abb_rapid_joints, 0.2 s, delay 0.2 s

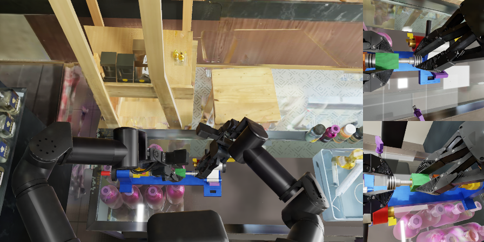R joints -45 -31 57 -84 -4 46 86, 361 -74 89, -44 50 -74, 86 2 -51, 27. L joints 83 148 52 -109 67 25 -9, 358 3 90, 0 -47 -88, -100 1 0, 30. Camera 52 12 1342, 39 -1 -92, 2 -100 2
T_ROB_R: MoveAbsJ [-44.6,-31.4,56.7,-84.1,-4.2,45.5,86.5], vmax, fine, tool0;
T_ROB_R: g_MoveTo 26.8;
T_ROB_L: MoveAbsJ [83.3,147.9,51.9,-108.6,67.5,25.5,-9.1], vmax, fine, tool0;
T_ROB_L: g_MoveTo 29.8;

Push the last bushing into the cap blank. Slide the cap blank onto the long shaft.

T_ROB_R: MoveAbsJ [-45.1,-29.9,57.1,-83.9,-4.0,46.8,86.0], vmax, fine, tool0;
T_ROB_R: g_MoveTo 0.0;
T_ROB_L: MoveAbsJ [83.3,147.8,51.8,-108.5,67.5,25.6,-9.1], vmax, fine, tool0;
T_ROB_L: g_MoveTo 0.0;
